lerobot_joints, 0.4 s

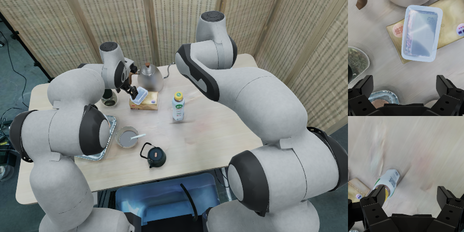R joints 9 -4 0 -119 0 115 18, 524 -167 334, 0 -1 -100, -81 -59 0, 70. L joints -5 21 0 -113 0 134 -19, 611 193 154, 0 0 -100, -51 -86 0, 85. Camera -41 -26 1096, 48 -2 -88, -6 -100 -1
{"right_j1.pos": 8.6, "right_j2.pos": -4.3, "right_j3.pos": 0.5, "right_j4.pos": -119.1, "right_j5.pos": -0.3, "right_j6.pos": 115.0, "right_j7.pos": 18.0, "right_grip.pos": 82, "left_j1.pos": -5.1, "left_j2.pos": 21.3, "left_j3.pos": 0.0, "left_j4.pos": -112.7, "left_j5.pos": -0.1, "left_j6.pos": 134.1, "left_j7.pos": -19.3, "left_grip.pos": 100}

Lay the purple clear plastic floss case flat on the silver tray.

{"right_j1.pos": 8.6, "right_j2.pos": -4.3, "right_j3.pos": 0.5, "right_j4.pos": -119.1, "right_j5.pos": -0.2, "right_j6.pos": 115.0, "right_j7.pos": 18.0, "right_grip.pos": 82, "left_j1.pos": -6.7, "left_j2.pos": 24.7, "left_j3.pos": -0.9, "left_j4.pos": -107.2, "left_j5.pos": 0.9, "left_j6.pos": 131.8, "left_j7.pos": -19.2, "left_grip.pos": 100}
